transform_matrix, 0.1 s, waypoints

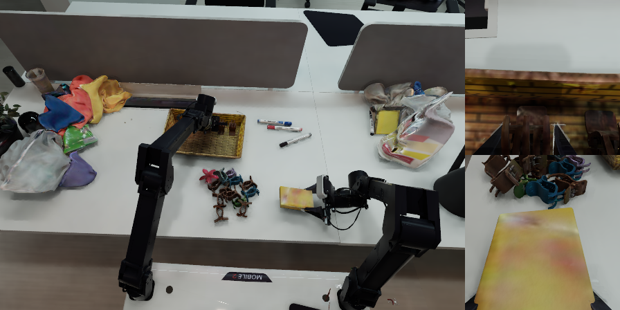R 286 -181 53, 10 91 -40, 99 -12 -2, 60. L 610 170 33, 61 0 -79, -3 -100 -2, 26. Camera -113 45 896, 56 2 -83, 5 -100 1
right matrix: 0.068 0.992 0.104 0.286 0.396 -0.123 0.910 -0.181 0.916 -0.021 -0.401 0.053; gripper: 0.060
left matrix: 0.789 -0.029 0.613 0.610 -0.035 -0.999 -0.002 0.170 0.613 -0.020 -0.790 0.033; gripper: 0.026

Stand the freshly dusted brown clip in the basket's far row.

right matrix: 0.064 0.993 0.103 0.286 0.402 -0.120 0.908 -0.180 0.913 -0.017 -0.407 0.053; gripper: 0.021
left matrix: 0.787 -0.048 0.616 0.609 -0.039 -0.999 -0.028 0.163 0.616 -0.002 -0.788 0.033; gripper: 0.018
